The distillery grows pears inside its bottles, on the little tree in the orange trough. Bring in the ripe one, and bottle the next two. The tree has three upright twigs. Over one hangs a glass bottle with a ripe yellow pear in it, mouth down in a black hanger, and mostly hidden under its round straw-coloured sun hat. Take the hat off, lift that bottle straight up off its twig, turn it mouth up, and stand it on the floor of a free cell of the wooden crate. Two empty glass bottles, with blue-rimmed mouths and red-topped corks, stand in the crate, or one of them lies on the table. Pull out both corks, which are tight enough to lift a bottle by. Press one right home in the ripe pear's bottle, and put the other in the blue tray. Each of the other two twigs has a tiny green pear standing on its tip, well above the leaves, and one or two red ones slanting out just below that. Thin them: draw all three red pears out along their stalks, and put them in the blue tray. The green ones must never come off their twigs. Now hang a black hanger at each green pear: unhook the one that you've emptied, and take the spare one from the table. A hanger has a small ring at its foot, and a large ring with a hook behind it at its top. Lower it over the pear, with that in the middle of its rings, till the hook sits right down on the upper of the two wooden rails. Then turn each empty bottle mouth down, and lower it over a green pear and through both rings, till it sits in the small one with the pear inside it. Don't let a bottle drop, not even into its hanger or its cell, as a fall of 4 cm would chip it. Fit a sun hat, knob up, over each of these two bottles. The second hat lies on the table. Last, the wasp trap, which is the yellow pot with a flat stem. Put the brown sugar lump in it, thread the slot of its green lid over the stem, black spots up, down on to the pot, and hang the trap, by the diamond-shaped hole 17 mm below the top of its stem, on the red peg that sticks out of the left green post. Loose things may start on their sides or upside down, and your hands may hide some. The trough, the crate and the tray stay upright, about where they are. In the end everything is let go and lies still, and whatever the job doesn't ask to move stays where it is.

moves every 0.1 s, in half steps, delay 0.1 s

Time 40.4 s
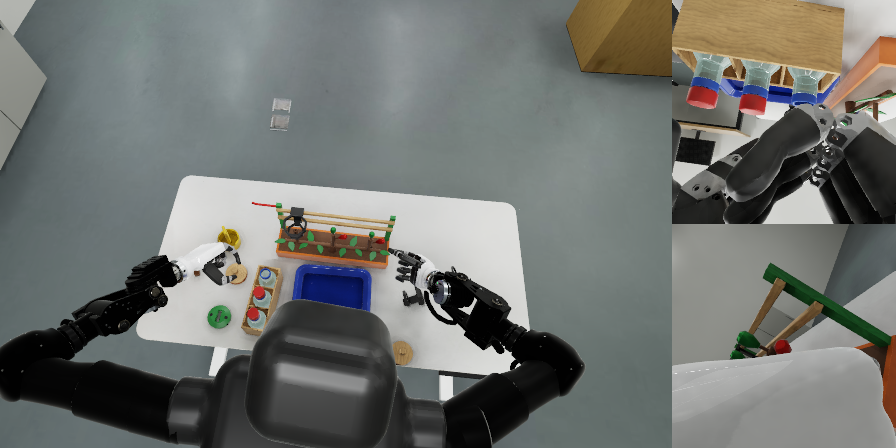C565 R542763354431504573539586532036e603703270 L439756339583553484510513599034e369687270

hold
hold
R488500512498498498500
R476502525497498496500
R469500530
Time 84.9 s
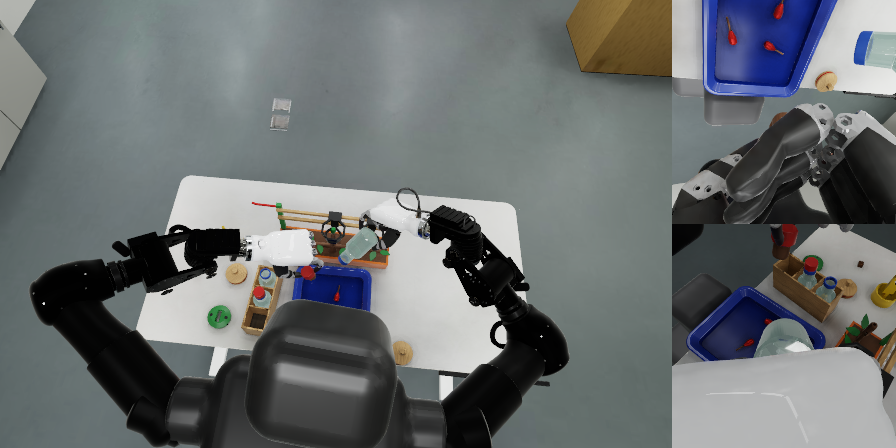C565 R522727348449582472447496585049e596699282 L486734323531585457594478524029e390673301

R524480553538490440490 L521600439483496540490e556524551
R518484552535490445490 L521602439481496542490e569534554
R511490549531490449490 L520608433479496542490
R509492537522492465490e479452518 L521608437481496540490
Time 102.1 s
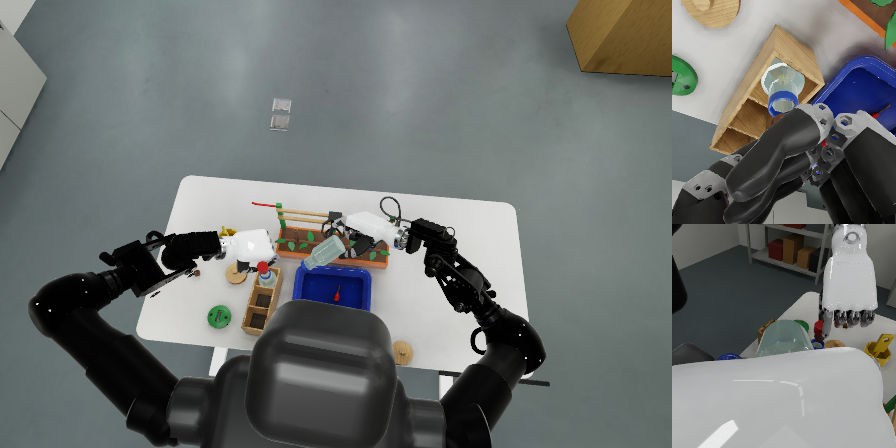C565 R503728344424554464455496589049e591712283 L455759341518592464591498541028e382681295

R493474548539488438490
R491478552537488438490e454406557
R492482556537488438490e446400551
R497480562539490438490
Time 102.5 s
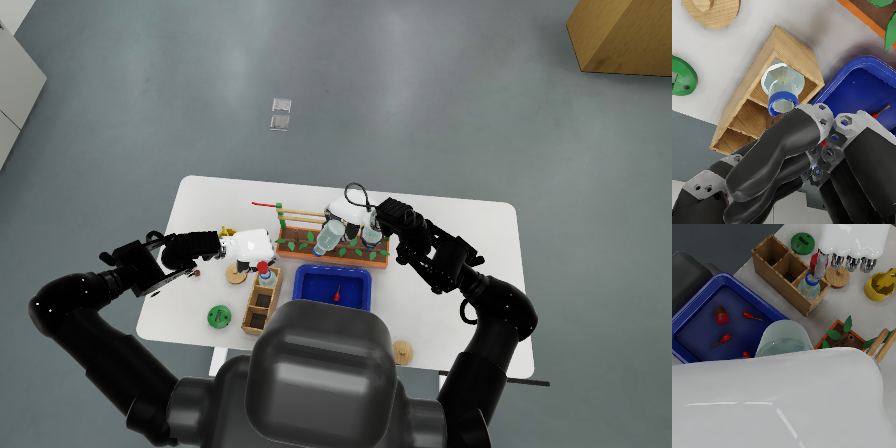C565 R503726354461590478445496584049e582696295 L455759341518592464591498541028e382681295

R494484558536490442490
R492490542525490459490
R491494528515494473490e463442509
R497496515508498486490e482458501
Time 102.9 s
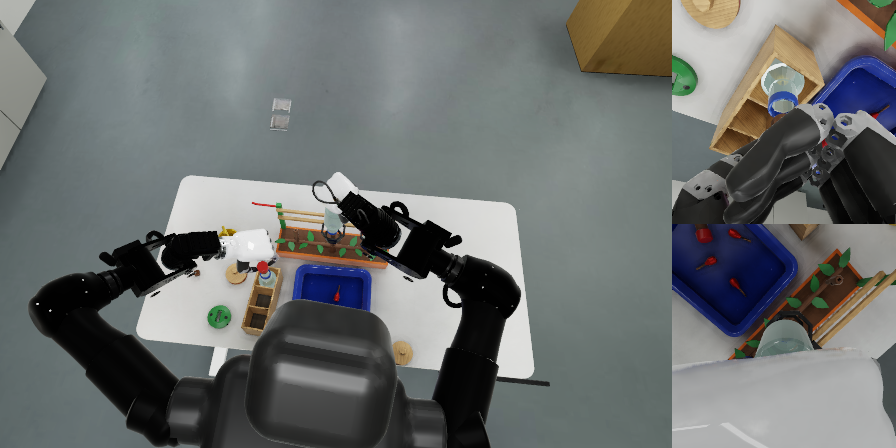C565 R503725364497600497439500579049e572684301 L455759341518592464591498541028e382681295

R499488508506500497490
R501494504
R501498504
R502498502
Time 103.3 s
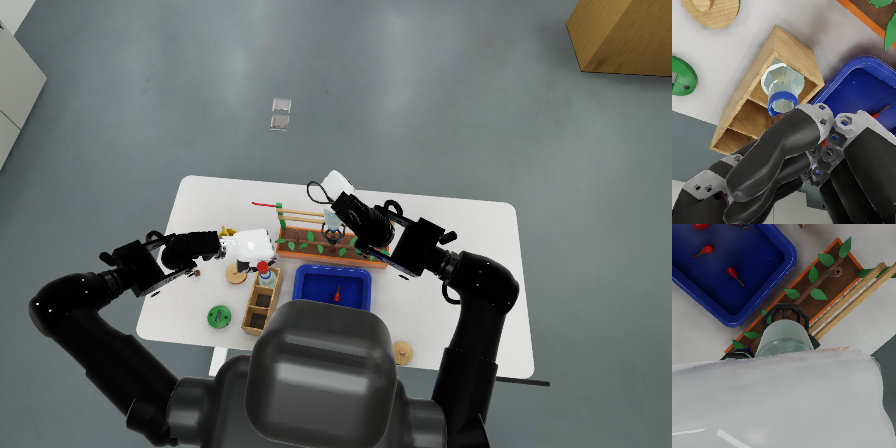C565 R502725365501600500438500579049e569680302 L455759341518592464591498541028e382682295

R502498502
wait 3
L500508500
L500516498
L498520498
L498518500
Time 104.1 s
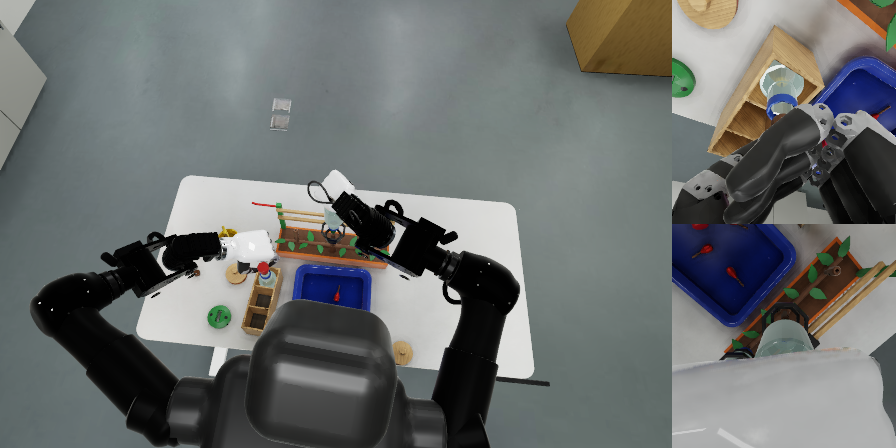C565 R502724365500600500439500579049e570680302 L455761341518592464591498541028e383682295

L498516500
L498516500
L498514500
L498514500
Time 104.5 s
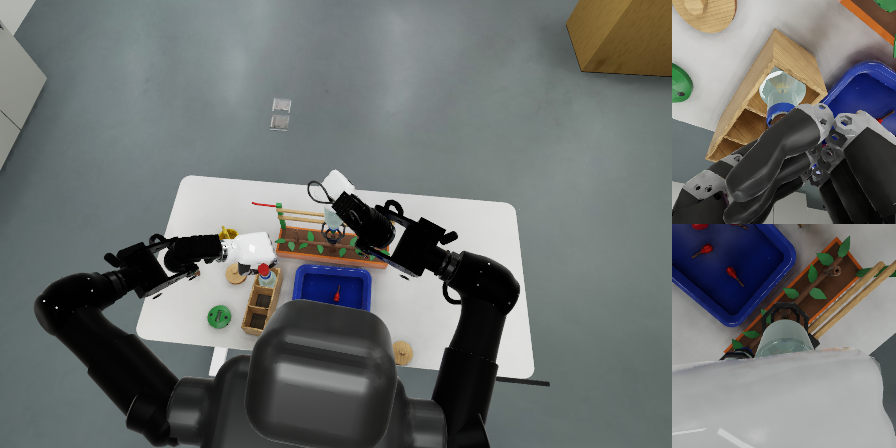C565 R502724365500600500439500579049e570680302 L455764341518592464591498541028e383684296

L500510500
L498504500
hold
hold
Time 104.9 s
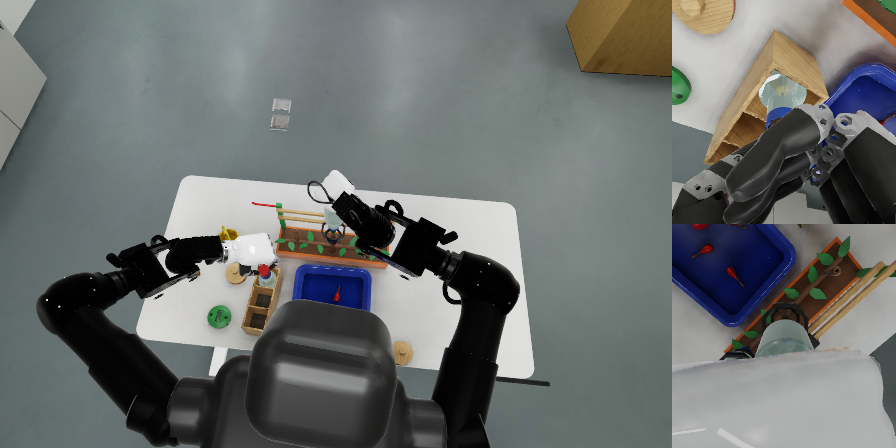C565 R502724365500600500439500579049e570680302 L455765341518591464591498541028e383685296

L498508500
L498514500
L498516498
L497518496
L495514495
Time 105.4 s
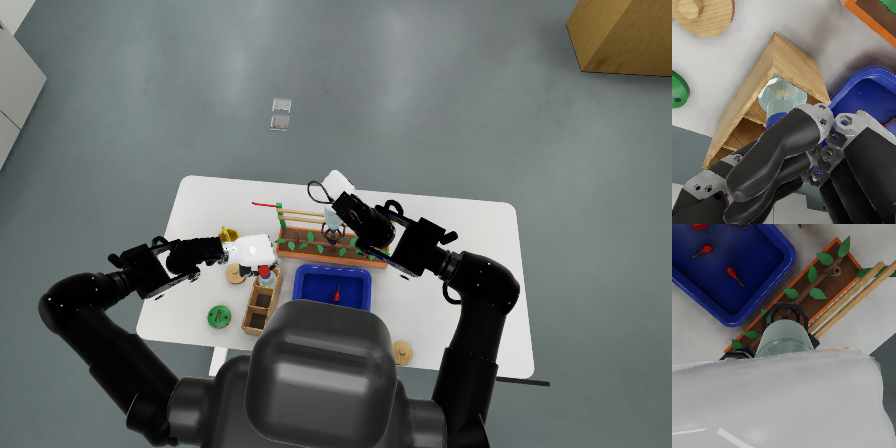C565 R502724365500600500439500579049e570680302 L455767341518592464591498541028e383685297

L495514493
L495510493
L495508493
L495508493
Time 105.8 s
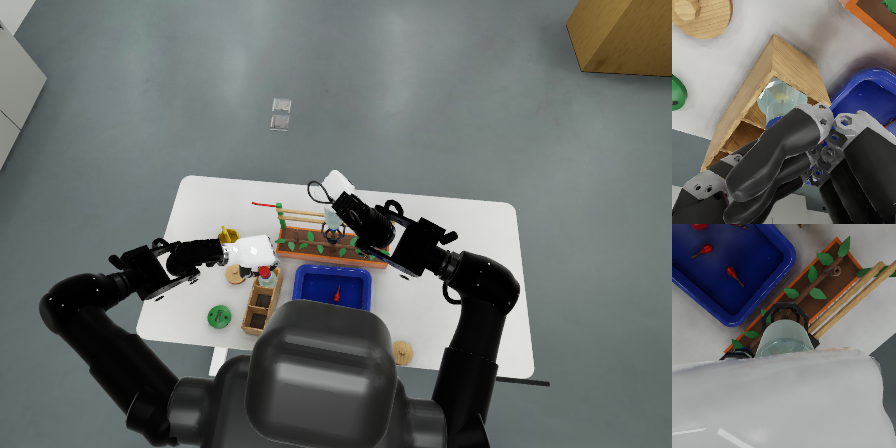C565 R502724365500600500439500579049e570680302 L455768341519592465591497541028e383686296

L495508495
L495508495
L495508493
L495508493
L495508495
L495508495
L495508493
L495508493
L495508495
L495508495
R500508500 L495508493498500502526
R498518502 L495508493498500502526
R500524502 L495508495498500502519
R500526500e498490498 L500500498500500500505
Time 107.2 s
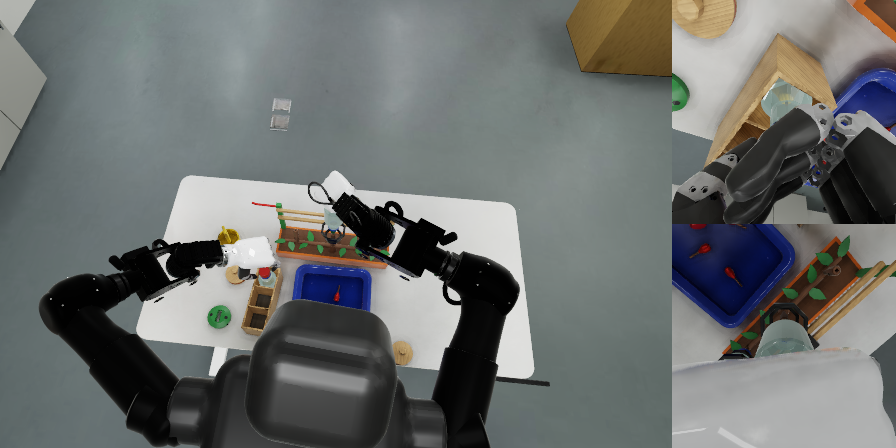C565 R503726366500600500439500579049e570681302 L454769340518592464591498541043e383686296

R498526498e498486498 L498480500
R502518502 L498458500
R500520500 L499446506
R502526500 L497448507
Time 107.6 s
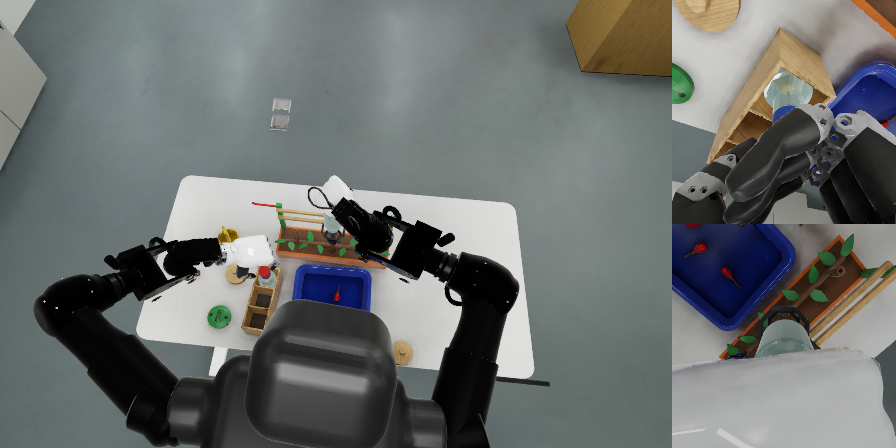C565 R502731366500600500439500579049e570681302 L454763340518591464591498541044e382684295

R500526500 L499470504
R498526498 L499488504
R498526498
R498528498e496500501
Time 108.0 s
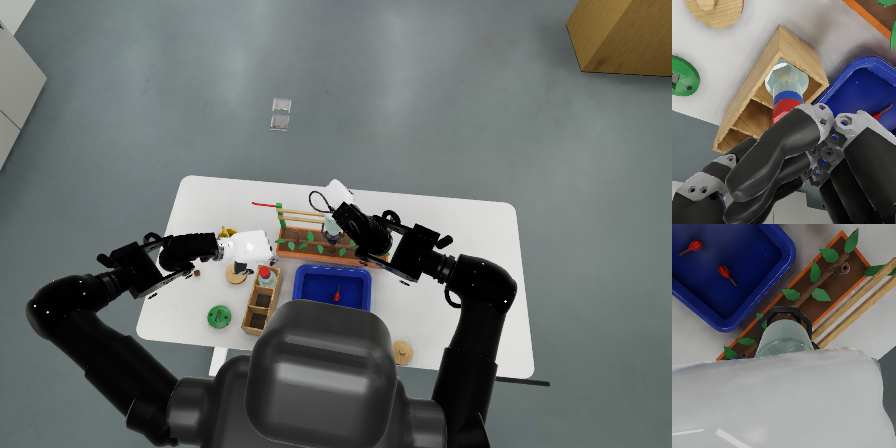C565 R503736366500600500439499579049e570682302 L454759340518592464591498541044e381681294

R498526498e496500501
R498522498
R498524498
R497528496
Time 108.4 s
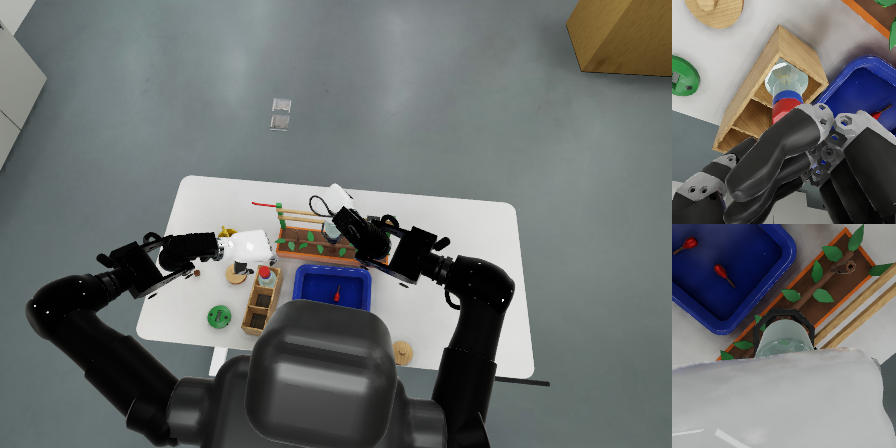C565 R503740366500600501439499579049e570684302 L454759340518592464591498541044e381681294

R500528498
R498526498
R500524500
R500522500
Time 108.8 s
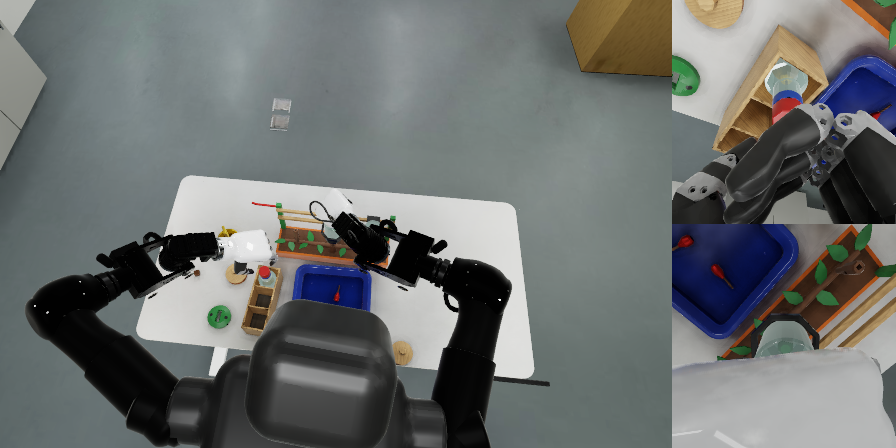C565 R502746366500600500439500579049e570686302 L454759340518592465591498541044e381681294

R500514500
R498506500
hold
hold
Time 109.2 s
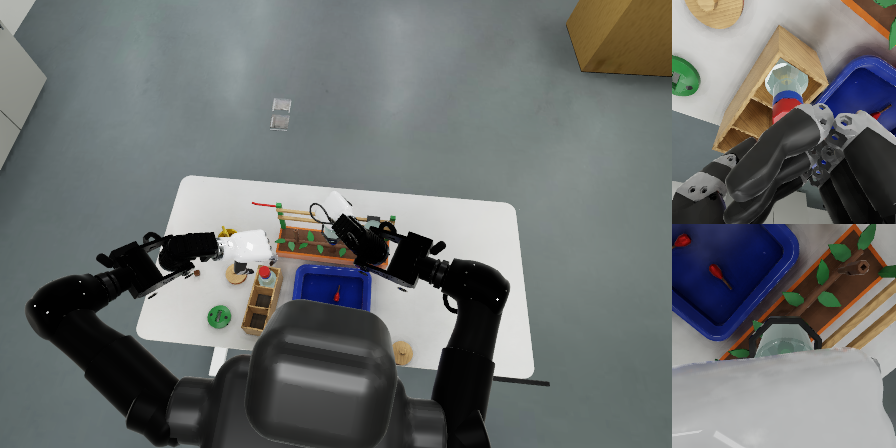C565 R502748365500600500439500579049e569687302 L454759340518592465591498541044e381681294

R500502500500500498526 L485502505498496500489
R500502500500500498526 L470502512498490500489
R500502500500500500519 L447518522500484502500
R500500500500498500505 L434534526500480502500
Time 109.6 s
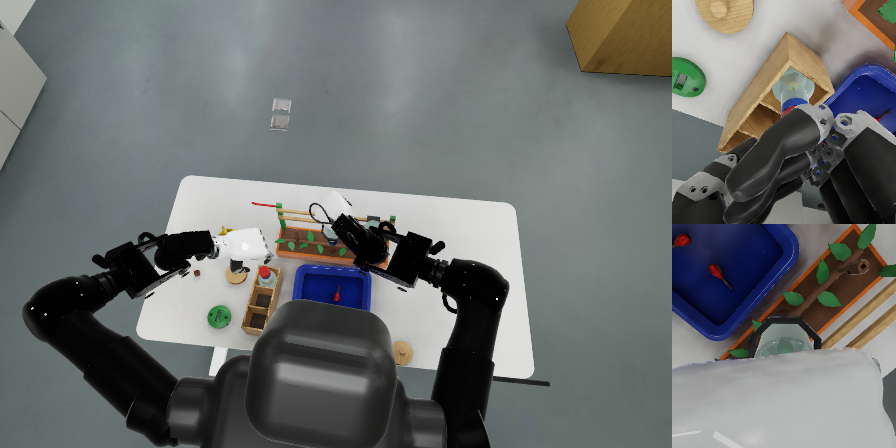C565 R502748366500600500439500579065e569687303 L450759342520592465589498545039e381681293

R505484503 L428556528498478500500
R512466508 L429572525498478500500
R530452507499504504500 L440580515496482501500
R543448500498506509500 L455576510496486501500
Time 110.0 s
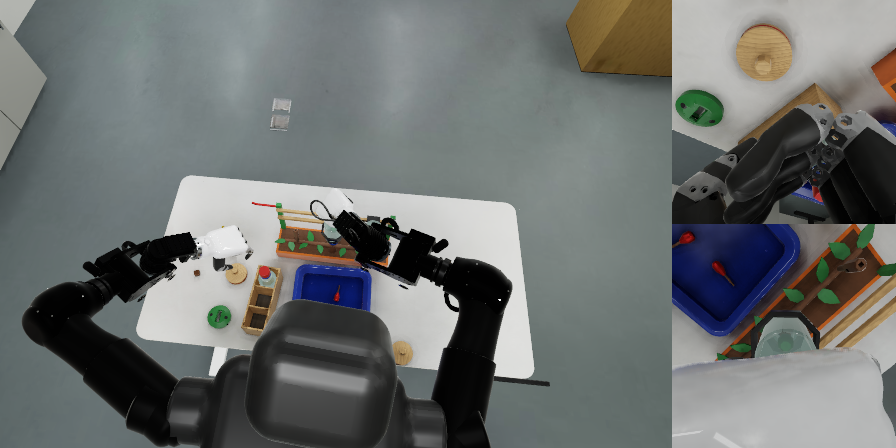C565 R504744366500600500438500579066e571685301 L435770348524592468582499558039e379685291

R571468479493510516500 L470558505498490500500
R592488461488514525500 L484540501
R607500454485518527500 L494522499
R610498455487518527500 L500510498
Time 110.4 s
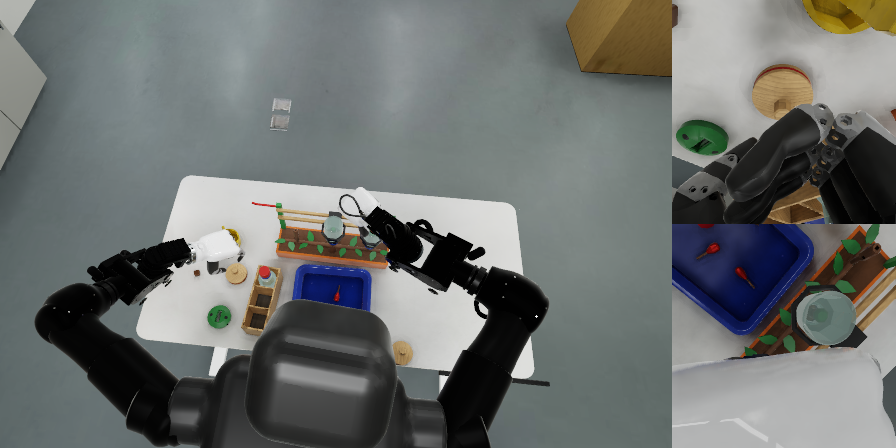C565 R518739361486599494444498583066e585683293 L429780350526592469578500563039e380690293

R608496456487518527500 L504502497
R608494456486518525500
R601492461488516523500
R593492465488516523500 L504502499
